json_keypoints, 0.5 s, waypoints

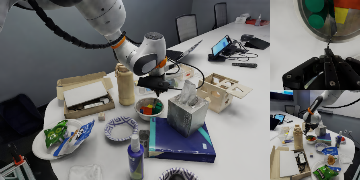R 704 101 78, 27 10 -96, -36 93 0, 2. Camera 128 -324 552, 58 61 -53, 71 -71 -4
{"arm": {"points": [671.8, 88.9, 193.4, 708.1, 90.5, 78.4, 700.1, 111.3, 78.4]}}

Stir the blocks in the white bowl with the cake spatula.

{"arm": {"points": [672.2, 89.4, 194.9, 707.3, 91.5, 79.7, 700.5, 110.4, 79.8]}}
